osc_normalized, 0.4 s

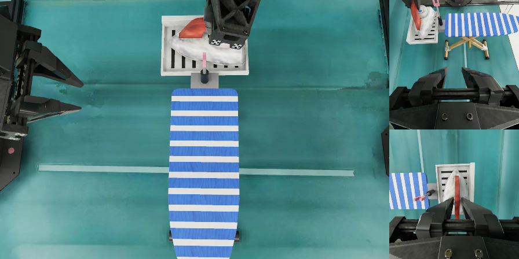R 157 -13 269, -1 31 -95, 100 -3 -2, 10. L 38 192 267, -1 -77 -64, -100 1 0, 28. Camera -164 5 799, 27 1 -96, 0 -100 -1

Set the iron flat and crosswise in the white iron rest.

[0.002, 0.000, -0.008, 0.000, 0.000, 0.000, 1.00, 0.000, 0.000, 0.000, 0.000, 0.000, 0.000, -0.05]
